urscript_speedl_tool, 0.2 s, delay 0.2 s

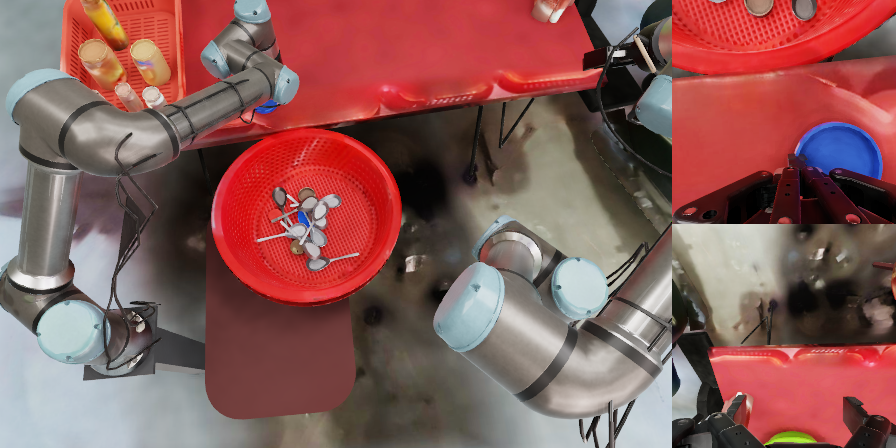R 496 694 567, -4 87 49, -99 1 -11, 87. L -172 1097 780, 6 100 -5, -99 6 -9, 2. Camera 1116, -1 94 34, 100 1 0

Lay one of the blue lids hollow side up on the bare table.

speedl(in_tool([0.000, 0.000, 0.000, 0.00, 0.00, 0.00]), a=5) # right
rq_move(1) # right
speedl(in_tool([0.068, -0.017, -0.129, -0.01, -0.04, 0.10]), a=5) # left
rq_move(193) # left
